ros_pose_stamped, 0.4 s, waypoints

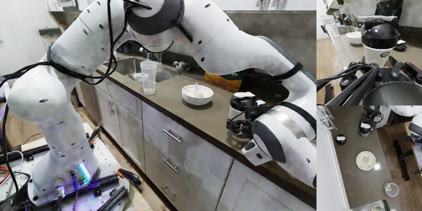R 568 -306 52, 60 75 -29, 78 -62 -1, 87. Camera -23 -494 432, 55 66 -51, 77 -64 0
pose: {position: {x: 0.5681, y: -0.3060, z: 0.0517}, orientation: {x: -0.725, y: -0.347, z: -0.535, w: 0.260}}
gripper: {position: 0.0869}

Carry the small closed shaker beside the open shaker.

pose: {position: {x: 0.5732, y: -0.2948, z: 0.0529}, orientation: {x: -0.735, y: -0.346, z: -0.530, w: 0.245}}
gripper: {position: 0.0878}
